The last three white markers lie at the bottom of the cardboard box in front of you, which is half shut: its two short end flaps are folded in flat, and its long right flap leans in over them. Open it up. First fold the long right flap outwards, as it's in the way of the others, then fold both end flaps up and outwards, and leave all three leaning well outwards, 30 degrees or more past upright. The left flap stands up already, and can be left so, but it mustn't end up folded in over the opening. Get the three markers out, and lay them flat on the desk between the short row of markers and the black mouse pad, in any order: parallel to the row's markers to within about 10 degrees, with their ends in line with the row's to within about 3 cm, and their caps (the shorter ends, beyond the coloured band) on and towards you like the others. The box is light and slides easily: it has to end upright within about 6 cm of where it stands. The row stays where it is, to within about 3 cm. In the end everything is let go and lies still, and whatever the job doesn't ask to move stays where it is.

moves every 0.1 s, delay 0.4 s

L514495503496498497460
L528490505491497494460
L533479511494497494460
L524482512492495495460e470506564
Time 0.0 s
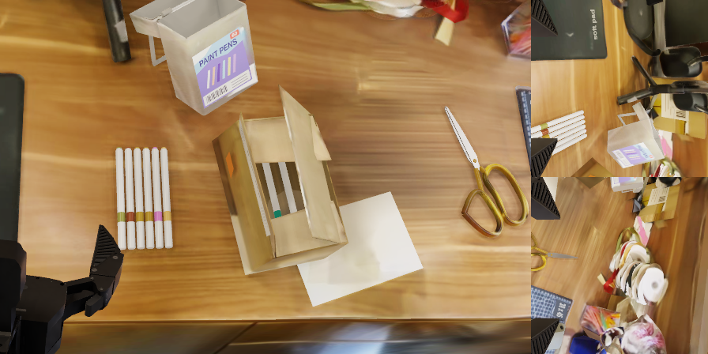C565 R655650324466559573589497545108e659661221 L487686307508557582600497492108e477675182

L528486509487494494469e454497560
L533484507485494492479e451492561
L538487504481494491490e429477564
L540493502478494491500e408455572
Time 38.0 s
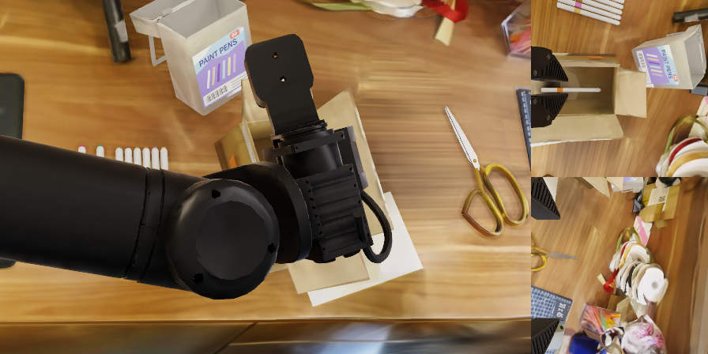C565 R655650324466559573589497545108e659661221 L551669320518591538592471526014e455604277

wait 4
L505514503
L511527506
L511534505
L510534506499499500500
L510535507
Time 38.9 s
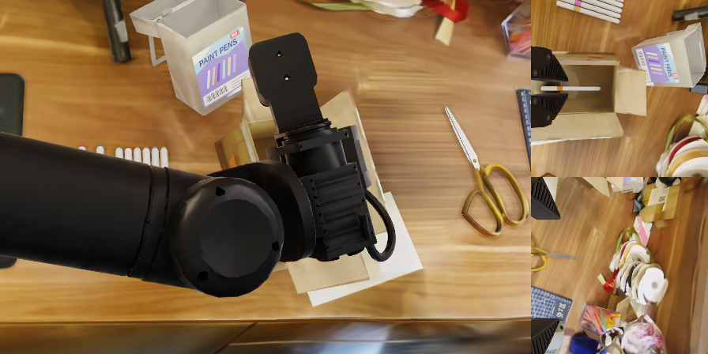C565 R655650324466559573589497545108e659661221 L553670321518590538592471525014e457605278

L509534506
L507534506e510525502
L506536506e509527500
L505536502
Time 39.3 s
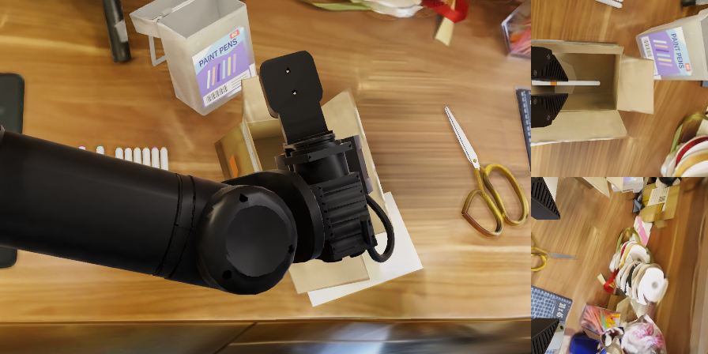C565 R655650324466559573589497545108e659661221 L558683324519591538592470526014e462611280

L504533502
L502530503
L501528502
L501519501e502515497
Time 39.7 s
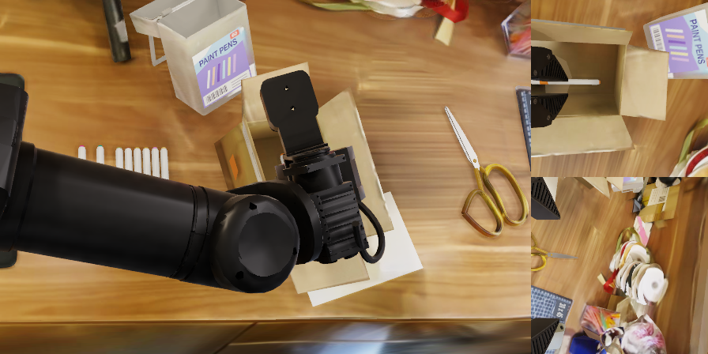C565 R655650324466559573589497545108e659661221 L561696326518591538592470526014e467619282

L501516500e501514497
L501514500
L501512501
L501511500
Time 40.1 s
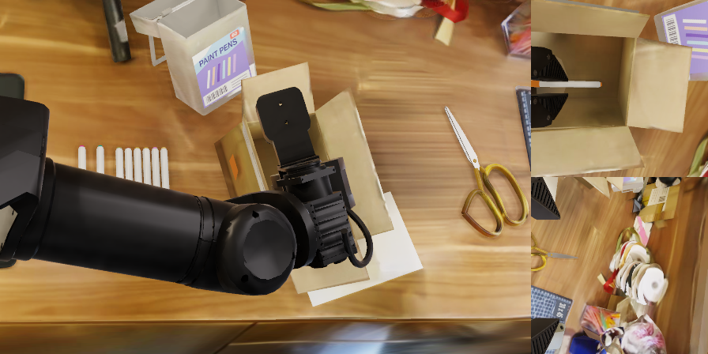C565 R655650324466559573589497545108e659661221 L562705328518591538592471526014e470624282

L501509499
L501509499
L501509500
L501509500
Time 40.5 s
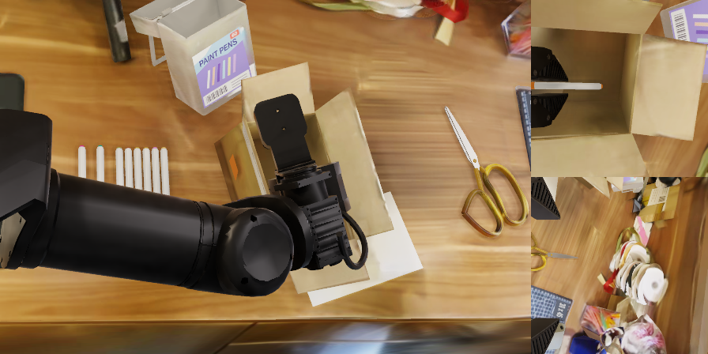C565 R655650324466559573589497545108e659661221 L563710328518591538592471527014e471628281

L501507500e500509497
L501505499e499508497
L499503498
L498502499
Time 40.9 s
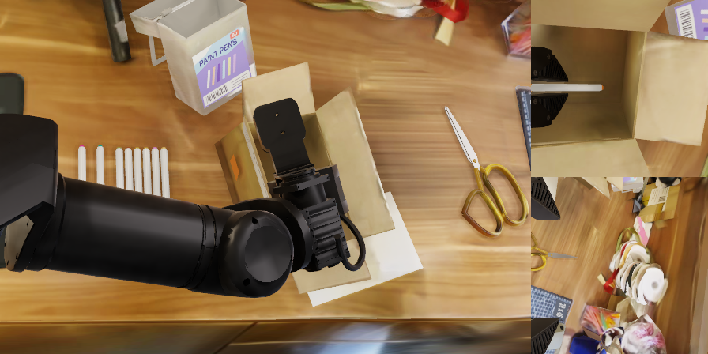C565 R655650324466559573589497545108e659661221 L563713329518591538592471526014e472630281

L498502499
L498502499
L498502499
L498502499
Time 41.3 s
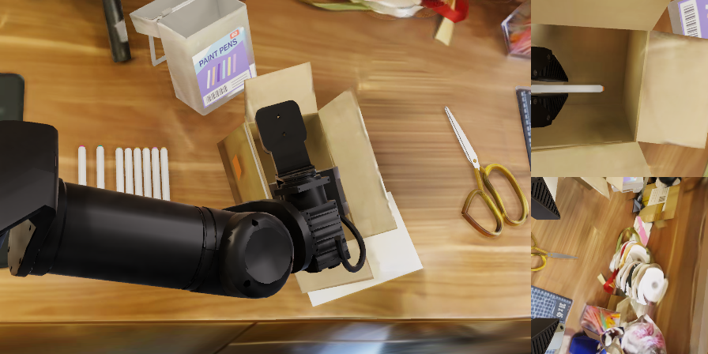C565 R655650324466559573589497545108e659661221 L564713329518591538592470526014e472631280

L499502499
L499502499
L499502499
L499502499
L499502499
L499502499
L499502499500500499486
L499502499500500499486
L500502499500500500492
L500502499499500500492
L497492497499500500492
L494483496
L496467496
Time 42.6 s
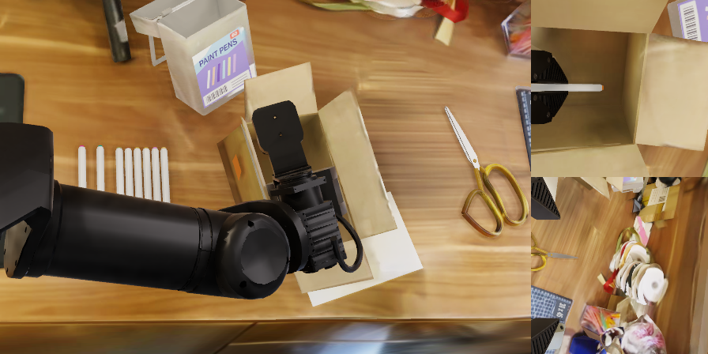C565 R655650324466559573589497545108e659661221 L563713329519590538592470526008e471631280

L499454497e489489500
L502449498501500503492e497485503
L503450498500500506492
L507448498499501507492
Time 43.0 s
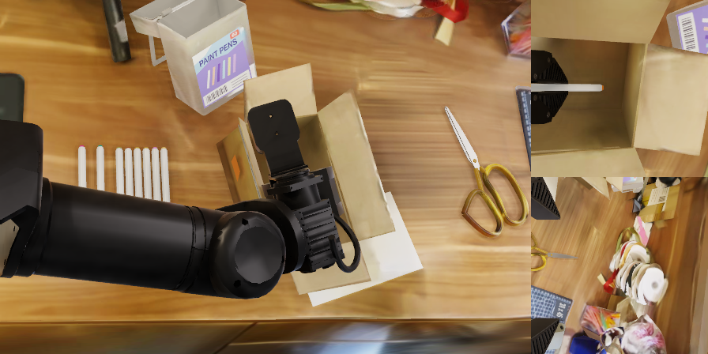C565 R655650324466559573589497545108e659661221 L561709327518592536592472527008e469629280

L505448500499501509492
L505467502500501505492
L504486504e504487503
L501498501e501493501
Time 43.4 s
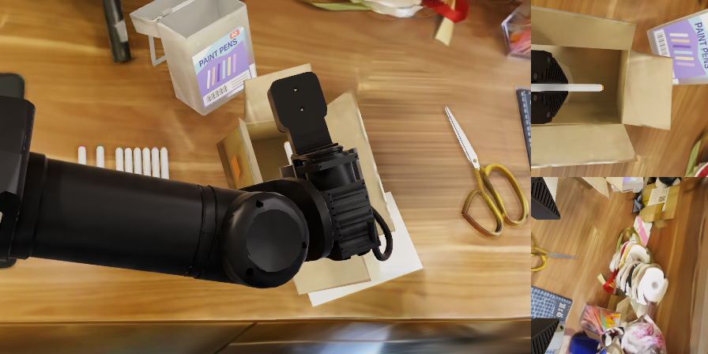C565 R655650324466559573589497545108e659661221 L560690325509594534594481529008e469622282

L502496502
L503497501
L502497501
L502497501
